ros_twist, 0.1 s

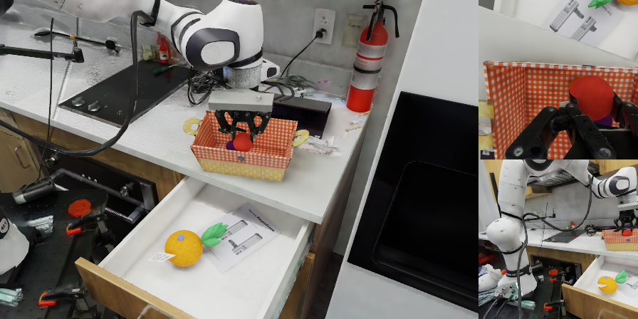R 616 177 304, 2 -1 -100, -98 21 -2, 41. Camera 555 -570 836, 5 78 -62, 100 -7 0

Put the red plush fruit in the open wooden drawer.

twist: {linear: {x: -0.001, y: -0.011, z: 0.050}, angular: {x: 0.02, y: 0.01, z: 0.02}}
gripper: {position: 0.001}
